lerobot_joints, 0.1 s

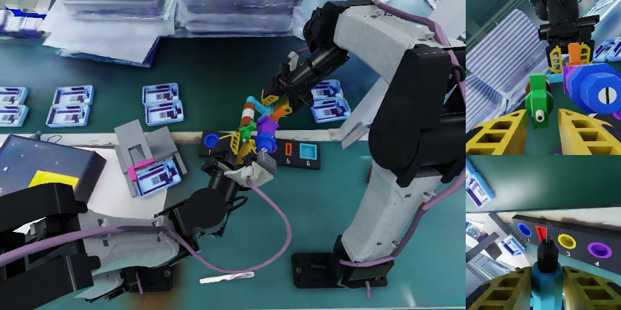R joints 5 119 97 -74 -38 18, 363 -97 117, -13 61 -79, -31 -78 -55, 26. L joints -65 89 14 74 -44 39, 245 -20 163, 94 -35 -1, -28 -72 -64, 26. Camera 22 2 590, 41 -1 -91, -2 -100 0
{"right_j1.pos": 5.0, "right_j2.pos": 118.5, "right_j3.pos": 96.6, "right_j4.pos": -74.1, "right_j5.pos": -37.9, "right_j6.pos": 18.5, "right_grip.pos": 27, "left_j1.pos": -65.1, "left_j2.pos": 89.4, "left_j3.pos": 14.3, "left_j4.pos": 74.1, "left_j5.pos": -44.4, "left_j6.pos": 39.2, "left_grip.pos": 28}

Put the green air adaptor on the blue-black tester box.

{"right_j1.pos": 5.0, "right_j2.pos": 118.5, "right_j3.pos": 96.6, "right_j4.pos": -74.1, "right_j5.pos": -37.9, "right_j6.pos": 18.5, "right_grip.pos": 7, "left_j1.pos": -65.2, "left_j2.pos": 88.9, "left_j3.pos": 15.0, "left_j4.pos": 74.8, "left_j5.pos": -43.8, "left_j6.pos": 39.0, "left_grip.pos": 28}
